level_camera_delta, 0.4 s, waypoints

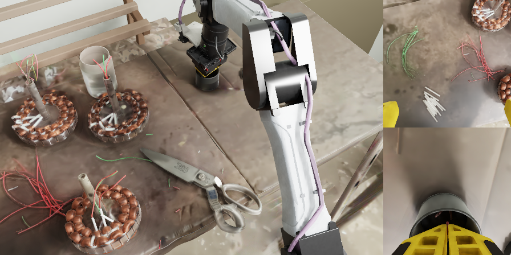R 43 660 704, -7 97 22, 75 -9 66, 1. L -405 395 285, -14 88 45, 95 -1 31, 94. Camera 702, 0 78 62, 100 -1 0

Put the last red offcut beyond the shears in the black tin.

R500494503502500500499 L500500500
